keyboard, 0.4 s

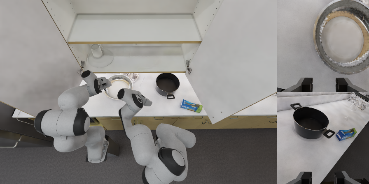R 60 947 458, 59 76 25, 68 -30 -67, 29. L -309 1012 567, 18 98 8, 91 -20 36, 29. Camera 1230, 0 88 48, 100 -1 0

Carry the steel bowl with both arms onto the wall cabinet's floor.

R> a30 f27 w18 i5 q2 j5 z27 L> a1 f20 w9 i6 q1 l4 z27
